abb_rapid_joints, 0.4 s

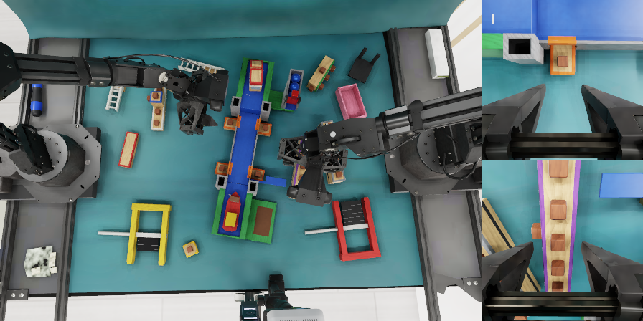R joints 1 5 37 0 48 -76, -11 -155 49, 0 0 -100, 21 98 0, 51. L joints 24 9 34 -39 27 66, 111 68 59, -9 -49 -87, -98 18 0, 38. Camera -164 7 800, 21 0 -98, -2 -100 0
T_ROB_R: MoveAbsJ [1.3,5.1,36.8,-0.2,48.0,-75.6], vmax, fine, tool0;
T_ROB_R: g_MoveTo 51.0;
T_ROB_L: MoveAbsJ [23.5,9.2,34.1,-39.0,26.6,66.5], vmax, fine, tool0;
T_ROB_L: g_MoveTo 38.0;

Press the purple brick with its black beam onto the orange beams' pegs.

T_ROB_R: MoveAbsJ [1.2,5.1,36.8,-0.3,48.0,-75.6], vmax, fine, tool0;
T_ROB_R: g_MoveTo 15.4;
T_ROB_L: g_MoveTo 36.9;
